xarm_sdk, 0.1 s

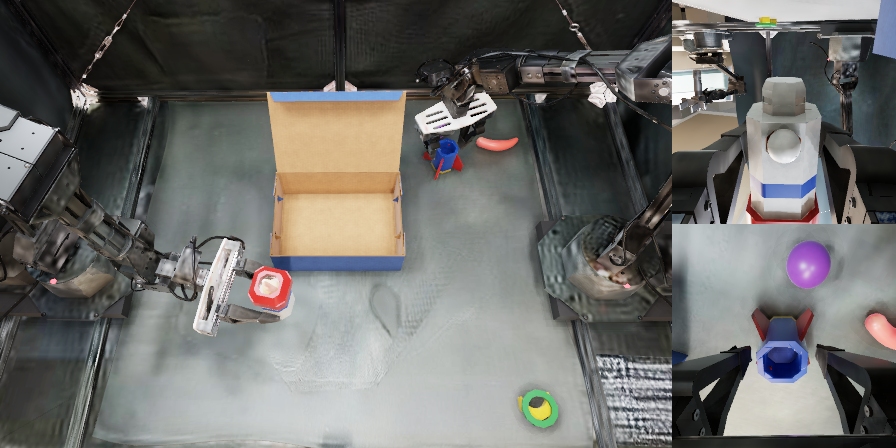R 248 -218 54, 0 0 -100, 36 -93 0, 56. L -91 93 129, -22 -98 0, 98 -22 0, 47. Camera -295 -15 828, 43 2 -90, 1 -100 -2
right.set_servo_cartesian([248.2, -218.3, 53.7, -179.8, -0.2, 20.9])
right.set_gripper_position(784)
left.set_servo_cartesian([-90.5, 92.5, 128.5, -31.7, 89.7, -134.6])
left.set_gripper_position(662)

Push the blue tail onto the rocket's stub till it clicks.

right.set_servo_cartesian([246.9, -218.4, 53.6, -180.0, -0.2, 21.3])
right.set_gripper_position(587)
left.set_servo_cartesian([-90.6, 92.4, 128.5, -32.6, 89.7, -135.5])
left.set_gripper_position(464)
